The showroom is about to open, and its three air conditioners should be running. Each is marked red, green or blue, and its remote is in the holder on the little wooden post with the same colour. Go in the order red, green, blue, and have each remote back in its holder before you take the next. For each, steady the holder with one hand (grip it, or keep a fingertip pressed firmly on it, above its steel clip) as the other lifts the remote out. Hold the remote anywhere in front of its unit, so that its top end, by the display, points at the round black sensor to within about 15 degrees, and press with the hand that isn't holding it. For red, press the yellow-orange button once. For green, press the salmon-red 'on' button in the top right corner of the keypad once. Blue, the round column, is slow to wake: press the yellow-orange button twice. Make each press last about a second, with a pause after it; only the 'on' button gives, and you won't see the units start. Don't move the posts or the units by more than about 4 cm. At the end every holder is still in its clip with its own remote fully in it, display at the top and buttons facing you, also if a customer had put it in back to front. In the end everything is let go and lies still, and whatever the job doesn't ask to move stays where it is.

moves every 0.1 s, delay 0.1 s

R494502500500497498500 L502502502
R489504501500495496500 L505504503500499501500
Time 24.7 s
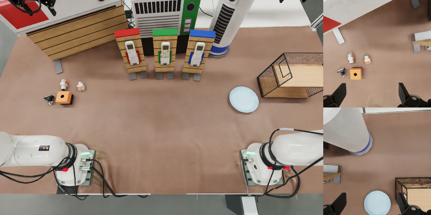C569 R635611411503599513600497497089e638565284 L380609391498600499600502502089e377564277

R471509501499486490500 L513511508501497504500
R456514502498478484500 L521517513501495506500
R437520502498469478500 L531523517502493509500
R424525502497463475500 L537527519503492511500
R417528499497459473500 L544528519506491513500
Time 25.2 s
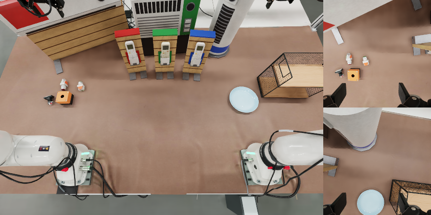C569 R618616410518598513595480523089e634566286 L388614395494600500600507507089e378564280

R415529496497457473500 L548528518508491513500
R416528493497457473500 L552525514510491513500
R418528490497457474500 L553523511511491513500
R419527487497458474500 L554520508513491512500
R419527485497458474500 L555519506515492512500
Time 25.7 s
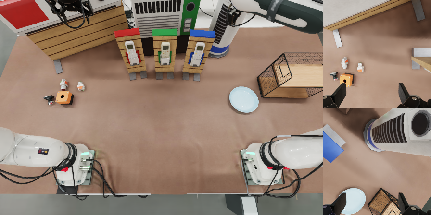C569 R583627405539588525559455567089e625568290 L409625400479597509596519519089e383566284

R418528484497459474500 L556518504516493511500
R418529482497459475500 L557518502517494510500
R418530481498460475500 L556518501518495508500
R419530481498460474500 L555517500518496507500
R419531482500461474500 L552517499518497506500
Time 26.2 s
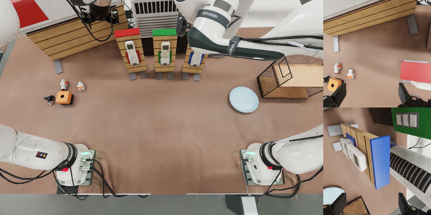C569 R550640396546576547501447585089e614573294 L432632399467591525592525530089e388567286

R418532483500461474500 L550517499519498505500
R417533485502462474500 L547518498519499503500
R415534487502462474500 L545519497519500502500
R412536492504461474500 L539519496519502501500
R410538495505461474500 L535520496518503500500
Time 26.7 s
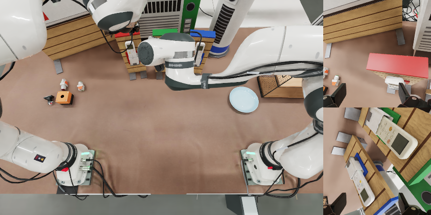C569 R523652388540561569450452572089e602580298 L449639398464583542591522536089e392568287

R409540500507462475500 L527521496518505499500
R410541503508463475500 L522522495517506498500
R413542508511464475500 L514523495516508496500
R415542512512465475500 L507522494515509495500
R419541515514467477500 L497520493514509495500
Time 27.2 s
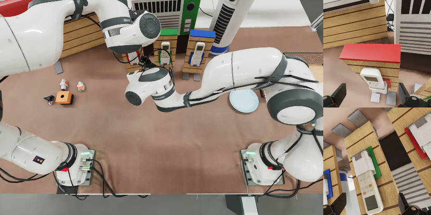C569 R488671385514541590408472527089e586595301 L462651397471574561595511531089e393568285

R423539518516470478500 L488517493513510495500
R431534520516473481500 L482514494512510495500
R436530520516476482500 L478513494510509495500
R448522517514482486500 L479508494508507496500
R458514514512486489500 L482504495507506497500
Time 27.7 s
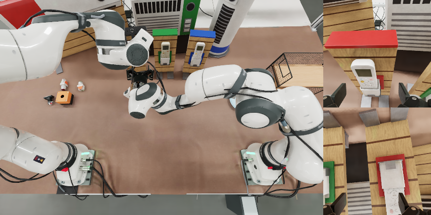C569 R466686390489524596401493490089e575611302 L460661396484568572598502520089e391566281

R471504510508492494500 L488498496506503498500
R480497506505495496500 L492494497505502498500
R487492504503497498500 L494492498504501499500
R490491503503497499500 L495491499503501499500
R491492503503498499500 L495491500503500499500
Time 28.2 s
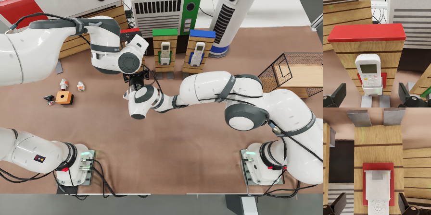C569 R461689392484520597401498484089e572619302 L458663395487566574599500517089e389565279

R492493502503498499500 L495491500503500499500
R494495502 L495492500
R495498501 L496495499
R497500501 L497497499
R499502501
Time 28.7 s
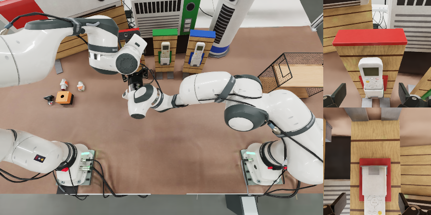C569 R459687392483518597402500482089e572619302 L457660395488564576599499517089e388565277

hold
L501502501
L501502501
L502502501
L502501501
L502501501
L502501501
L502501501
L502501501
R500500504500499500495 L501505504500500500487
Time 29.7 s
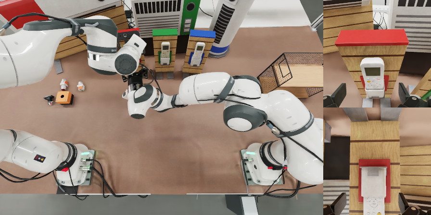C569 R459688392483518597402500482089e571620302 L457660395488564576599499517089e388564276

R500501508499499500495 L500509506500500500487
R499504518499498500495 L498517513500499500487
R498506526 L496524519
R497507530 L497525523
R497509530 L499524525
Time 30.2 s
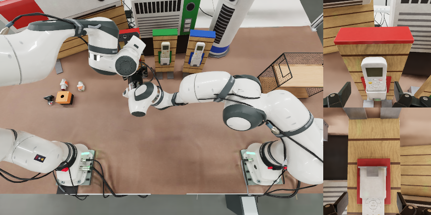C569 R458688396481518597402500481084e572621303 L455664397487563576598499517076e388565279

R496509526 L502518524
R495508522 L504514522
R495506517 L505509517
R496505513 L505506514
R498503509 L505503510
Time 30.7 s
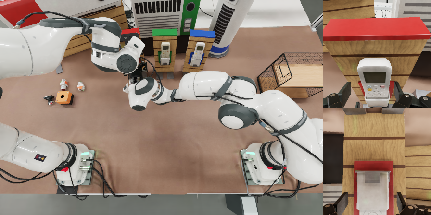C569 R457689404481518596402500480084e571628305 L453671403487564575598499518076e390567286

R499503507 L504501508
R500502505 L504500506
R500502504 L504500505
R500502504 L504500505
R500503504 L504500505
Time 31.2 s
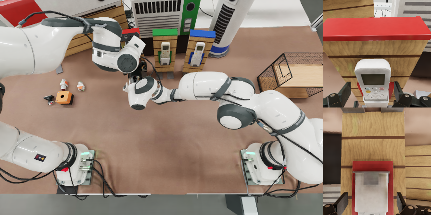C569 R456689405481518597402500480084e571630306 L454671404487564576598499518076e390568288

R501503503 L503500505
R501503503 L502501504
R500502501 L501501502
hold
hold
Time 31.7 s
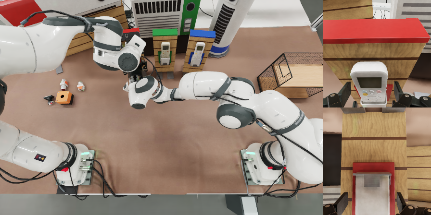C569 R457690406481518596402500481084e571630306 L455671405487564576598499518076e391568289

hold
hold
hold
hold
hold
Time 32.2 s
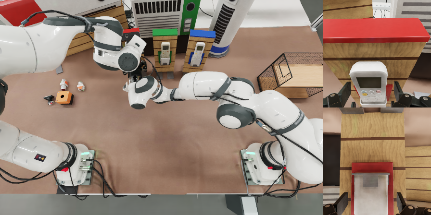C569 R456690406481519596402499480084e571631306 L455671405487564576598499518076e391568289

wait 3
R501500500501500500460 L499499499500500500460
R501500500501500500460 L499499499500500500460
R501500500500500500460 L499499499500500500460
R501500500500500500460 L499499499500500500460
R501500499500500500460 L499499499500500500460
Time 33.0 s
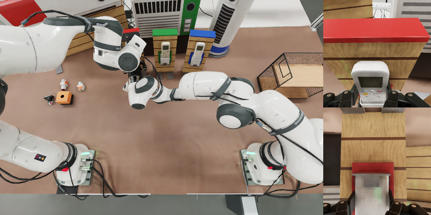C569 R456690406481518596402500480055e571631306 L455671405487564576598499518048e391568289

R501499500500500500460 L499499499500500500460
R501500500500500500460 L499499499500500500460
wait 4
L499497499
L499495499
L499487499
L499479499
L499465499
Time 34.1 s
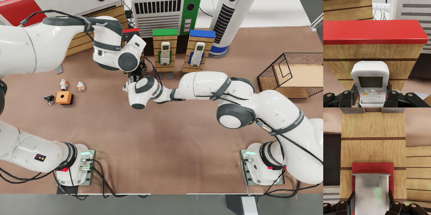C569 R456690406481518596402500480055e571631306 L455670406488564576598498517048e390568288

L499454498
L499450498
L500451498
L500462496
L501473494497500502490
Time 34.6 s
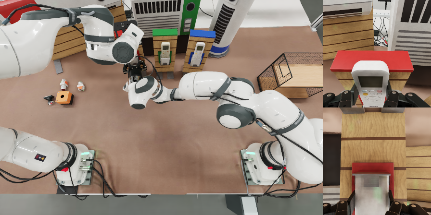C569 R456690406481518596402500480055e571631306 L454653406488562577598497517048e388565280

L501487494497500502490
L502497495496500502490
L502502496496499502490
L501504497496499502490
L501504497496499502490
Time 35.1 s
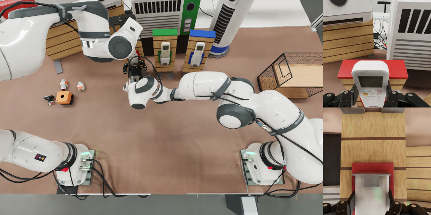C569 R456690406481518596402500480055e571631306 L454649405488562577598497517048e387564277

L502504497497500502490
L502502498497500502490
L502501500
L502500502
L502500503
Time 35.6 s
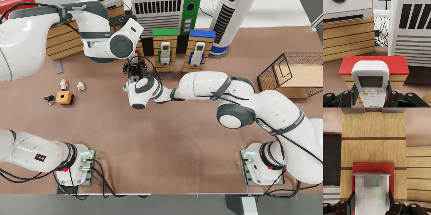C569 R456690406480518596402500480055e571630306 L454649403487564575598500517048e387564277

L502501503
L502502502
L502502502
L501502501
hold
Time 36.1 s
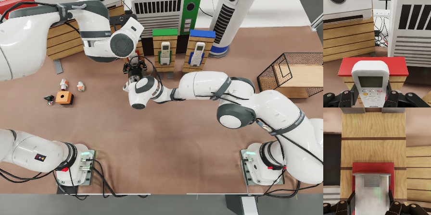C569 R457690406480518596402500480055e571630306 L455649404487564575598500517048e387564277

hold
hold
hold
hold
R500499499500500500514
R500499499500501500514 L500499498
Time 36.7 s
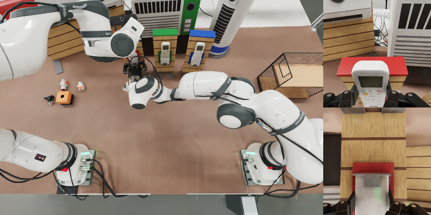C569 R457690406480518596402500480055e571630306 L455650404487565575598500517048e387565278

R501499497500500500514 L500498496
R501499495500500500512 L500497494
R500494485 L500497491
R500489475500501500500 L500496488499498499490
R500477461499502498500 L500495485495496499490
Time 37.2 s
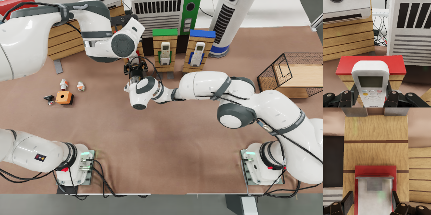C569 R458691405481518596402500481070e571627305 L456650403487565575598499517048e388565277

R500468450497503496500 L500493484491493498490
R499456443494503492500 L501492484484490497490
R498446440492504489500 L502493485478488495490
R499438444490503486500 L503497485471488492490
R499435449489502486500 L506503487467488490490
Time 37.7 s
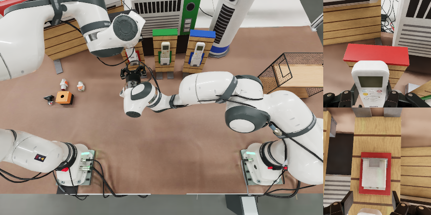C569 R458680389487523596401505486070e572617300 L456649396483579559596500529048e388565278

R499437457488500486500 L507508488463489487490
R499439464487499487500 L506512490461490486490
R499443470486498489500 L504511489460492484490
R499446474485497491500 L503509487460494482490
R498450478485496492500 L502503483462495481490
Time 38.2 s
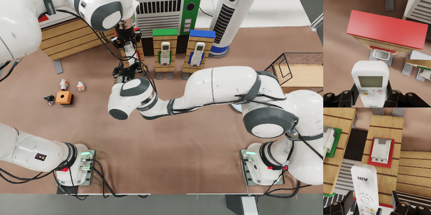C569 R460655374494539592403518486070e577602294 L457651386496600506591501541048e389568288

R497453482485496494500 L501499480465496481490
R495460486486496495500 L501495480471497483490
R494467488487496496500 L500493481476498486490
R493477491489496497500 L499494485483498490490
R493484493491497498500 L499495489488498493490
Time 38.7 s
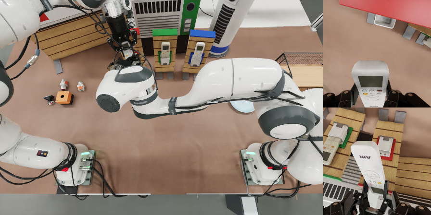C569 R461640368494551586404521481070e581596293 L458650377519593468590496543048e388571298

R493491496493497499500 L498497495493498497490
R493494497495498499500 L497499499496498499490
R493496498496498499500 L497500501
R493496498496498499500 L497501503
R493496498496497499500 L496502503
